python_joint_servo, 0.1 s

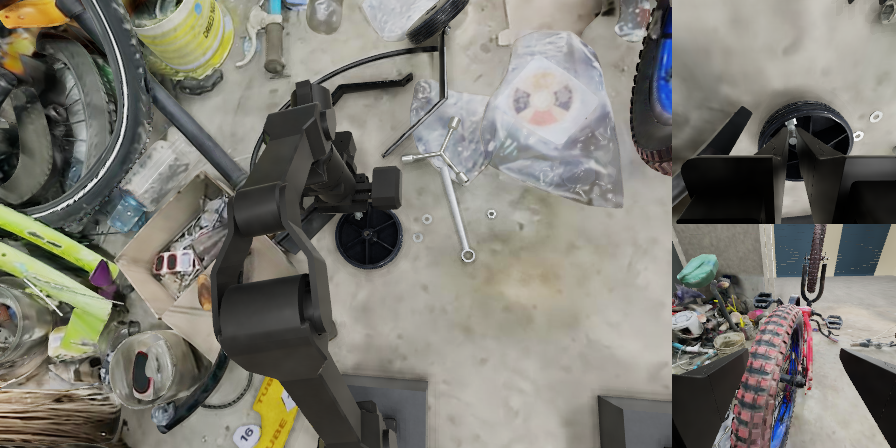R joints 0 67 89 -34 -1 1, 360 -187 548, 98 2 -21, 1 -100 -2, 86. L joints 10 125 78 -52 3 10, 339 244 47, -15 -8 -99, 2 -100 8, 5. Camera 179 96 743, 18 24 -95, 4 -97 -23
right.servo_j([0.004, 1.177, 1.560, -0.589, -0.017, 0.014])
right.gripper.move(0.086)
left.servo_j([0.182, 2.185, 1.363, -0.907, 0.056, 0.172])
left.gripper.move(0.005)

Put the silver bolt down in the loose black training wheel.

left.servo_j([0.182, 2.185, 1.364, -0.907, 0.056, 0.172])
left.gripper.move(0.025)
